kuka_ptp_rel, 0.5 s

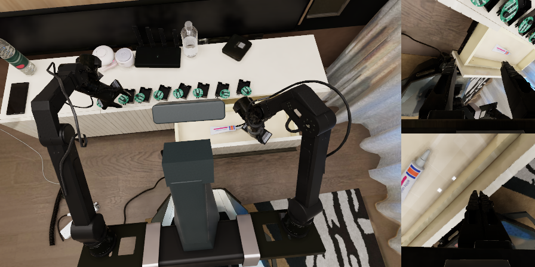R joints 24 102 -54 21 -23 69, 286 -267 193, 6 -25 -97, -71 -69 14, 0. L joints -3 111 -110 55 -24 -35, 435 241 288, 6 -42 -90, 51 -77 39, 54. Camera 33 -22 1073, 30 -1 -95, -9 -100 -1

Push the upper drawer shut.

R: PTP_REL {A1 -2.58, A2 -10.54, A3 17.82, A4 -11.76, A5 3.85, A6 -18.96}
L: PTP_REL {A1 -0.78, A2 -5.28, A3 13.95, A4 -16.53, A5 11.77, A6 6.27}
L: GRIP(54.2)
